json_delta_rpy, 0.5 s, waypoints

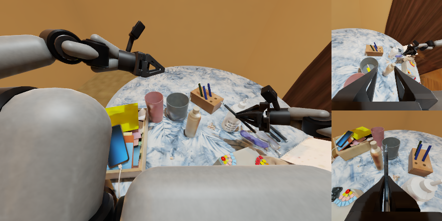R 359 -228 200, 49 72 -50, 82 -57 -2, 9. L 444 86 359, 32 -87 -39, -84 -44 31, 41. Base. Camera 66 61 540, 69 1 -72, -1 -100 -2

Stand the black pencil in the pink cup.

{"right": {"position": {"x": 59.2, "y": 57.9, "z": 101.7}, "rotation": {"roll": 17.4, "pitch": -13.2, "yaw": 0.4}, "grip": 0.02}, "left": {"position": {"x": -1.5, "y": -112.1, "z": 33.1}, "rotation": {"roll": -10.2, "pitch": 3.9, "yaw": -2.5}}}
